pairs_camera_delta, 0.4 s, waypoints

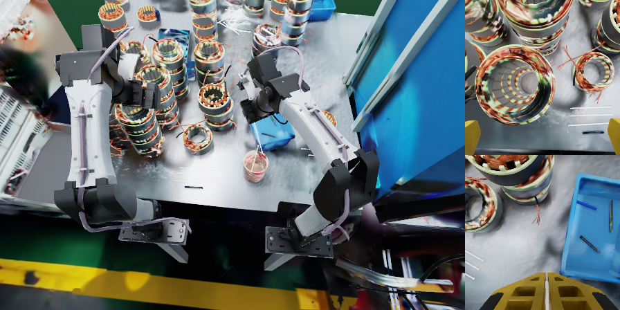R 59 -130 811, -22 5 97, 89 -39 22, 0. L -264 -152 715, 1 1 100, 100 7 -1, 94. Camera 878, 2 -48 -88

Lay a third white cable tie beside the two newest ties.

R: position x=+96 y=+23 z=+26 rotation rx=-7.7 ry=-3.6 rz=-28.5 grip=-1 | L: position x=+0 y=+0 z=+0
